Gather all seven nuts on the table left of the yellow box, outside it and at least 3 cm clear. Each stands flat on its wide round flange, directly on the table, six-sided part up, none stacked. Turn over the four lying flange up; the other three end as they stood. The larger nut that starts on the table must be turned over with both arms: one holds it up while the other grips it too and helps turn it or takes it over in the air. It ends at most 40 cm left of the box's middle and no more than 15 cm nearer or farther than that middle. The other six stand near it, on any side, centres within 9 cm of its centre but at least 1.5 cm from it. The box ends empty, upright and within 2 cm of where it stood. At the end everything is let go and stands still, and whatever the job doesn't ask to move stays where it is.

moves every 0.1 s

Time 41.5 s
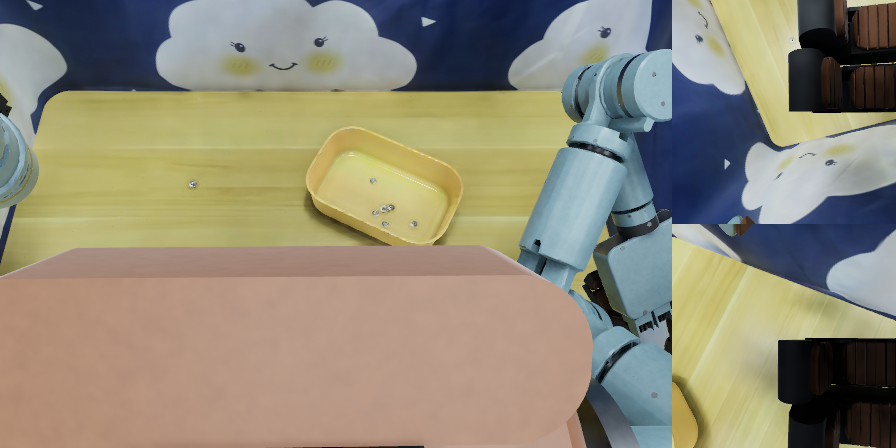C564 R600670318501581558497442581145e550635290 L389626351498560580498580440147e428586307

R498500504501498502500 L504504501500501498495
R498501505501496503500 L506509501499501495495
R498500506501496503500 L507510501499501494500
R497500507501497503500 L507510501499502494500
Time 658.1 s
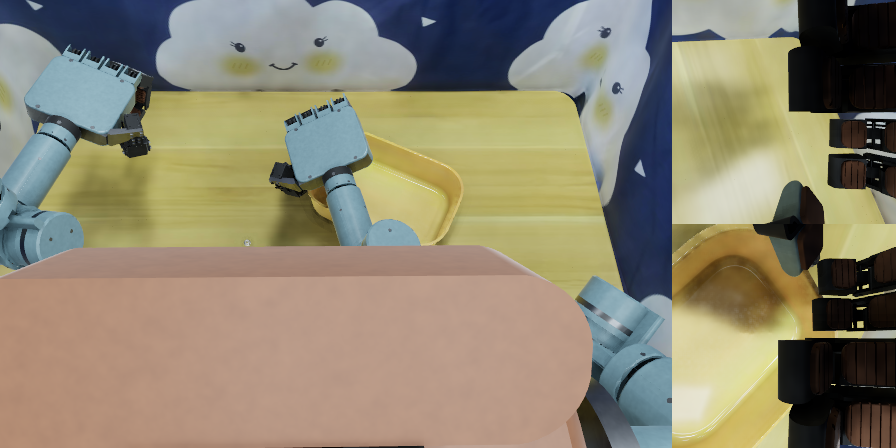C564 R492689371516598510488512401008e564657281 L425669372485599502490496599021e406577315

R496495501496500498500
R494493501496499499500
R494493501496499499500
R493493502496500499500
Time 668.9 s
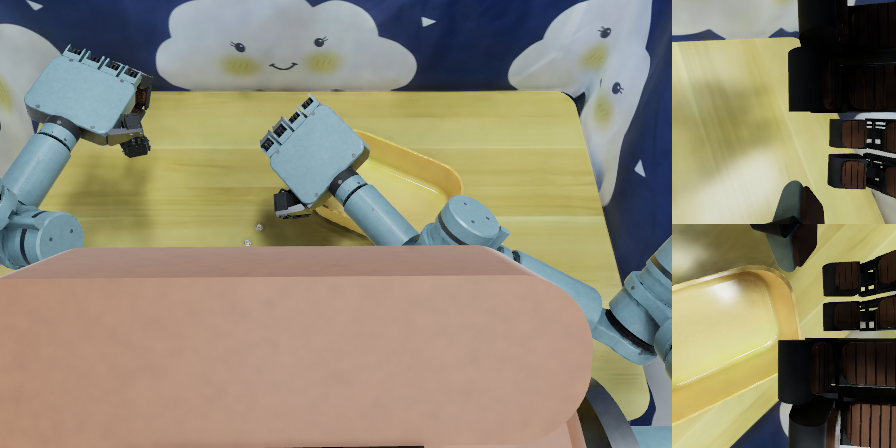C564 R490675359522594525527518405020e586655294 L425669372485599502490496599021e406577315

R537475507499517501500
R537474508500517501500e496508487
R520486504500510501500e495507489
R503498499
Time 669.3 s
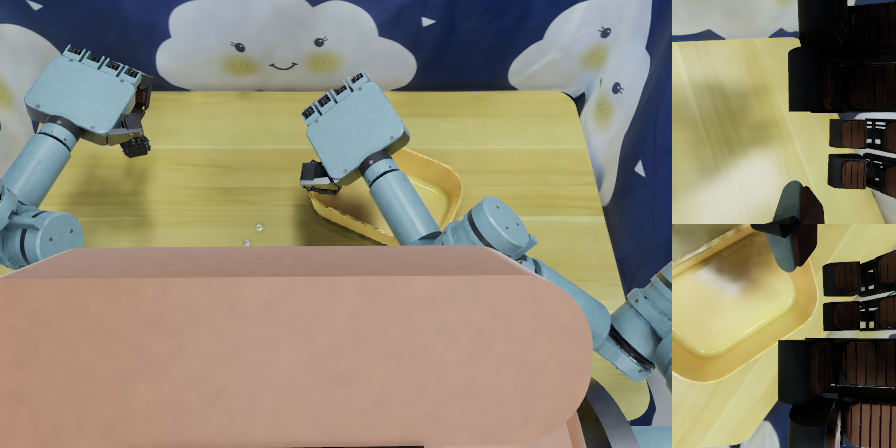C564 R502667362526595520508518402020e585658290 L425669372485599502490496599021e406577315

hold
hold
hold
hold
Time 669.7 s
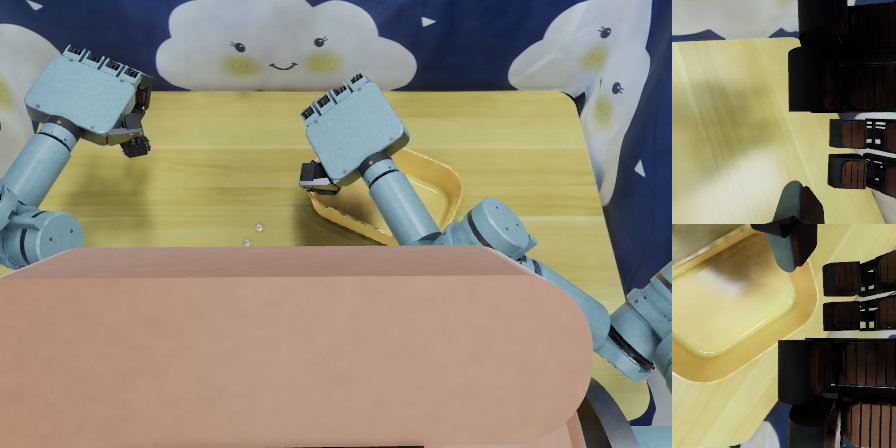C564 R502667362526595520508518402020e585658290 L425669372485599502490496599021e406577315

hold
hold
hold
hold
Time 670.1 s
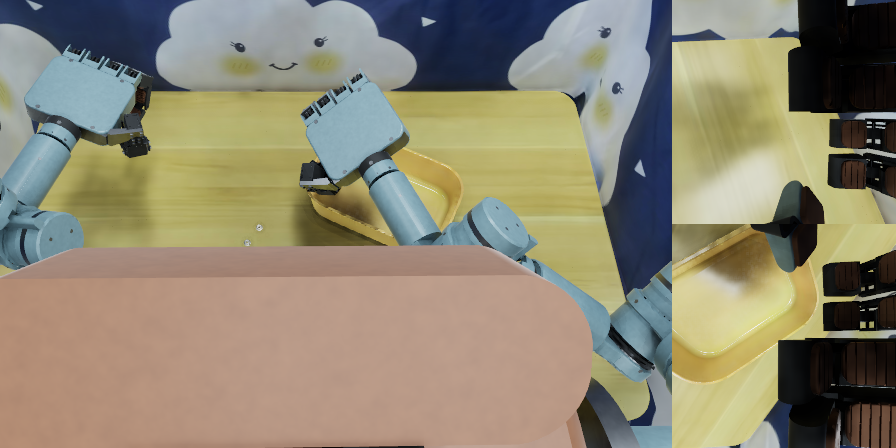C564 R502667362526595520508518402020e585658290 L425669372485599502490496599021e406577315

hold
hold
hold
hold
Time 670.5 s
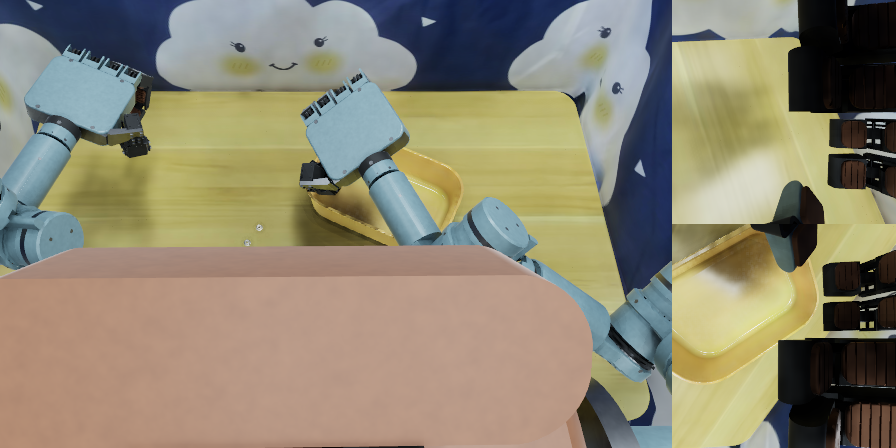C564 R502667362526595520508518402020e585658290 L425669372485599502490496599021e406577315

done
